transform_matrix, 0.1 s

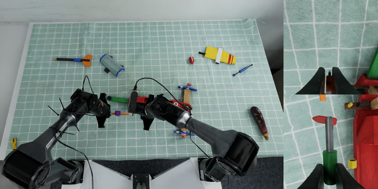R 221 -19 118, 15 19 -97, 98 -18 11, 12. L 231 144 101, 6 -20 -98, 100 -1 6, 6. Camera 6 0 928, 36 -1 -93, -2 -100 0
right matrix: 0.150 0.978 0.148 0.221 0.966 -0.176 0.188 -0.019 0.210 0.114 -0.971 0.118; gripper: 0.012
left matrix: 0.019 0.998 0.056 0.231 0.981 -0.008 -0.196 0.144 -0.195 0.058 -0.979 0.101; gripper: 0.006

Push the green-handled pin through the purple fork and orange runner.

right matrix: 0.141 0.978 0.156 0.222 0.966 -0.171 0.195 -0.017 0.218 0.123 -0.968 0.116; gripper: 0.000
left matrix: 0.108 0.993 0.055 0.219 0.972 -0.094 -0.215 0.126 -0.209 0.077 -0.975 0.106; gripper: 0.000
